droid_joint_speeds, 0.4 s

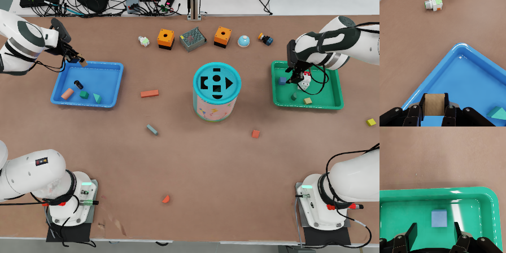R joints -2 17 6 -131 21 148 -97, 534 -452 66, 2 21 -98, 100 -9 0, 61. L joints 21 13 -13 -127 -37 146 93, 591 556 141, 24 -36 -90, -82 -57 1, 30. Camera -98 3 1024, 36 2 -93, 1 -100 -2

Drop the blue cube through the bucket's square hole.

[0.00, 0.06, 0.01, 0.01, 0.01, 0.06, -0.01, 0.31, -0.11, -0.20, -0.11, -0.12, 0.00, -0.05, -0.09, 1.00]
